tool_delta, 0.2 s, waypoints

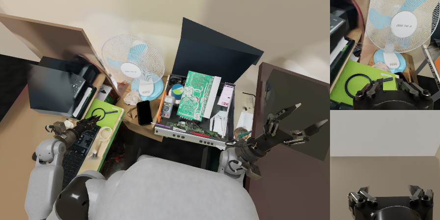R 382 408 151, 42 -84 35, 88 28 -38, 88. L -382 894 313, 33 60 72, 94 -29 -19, 26. Camera 1028, 0 93 37, 100 0 0

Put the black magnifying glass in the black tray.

R500500500 L493505516509496467499
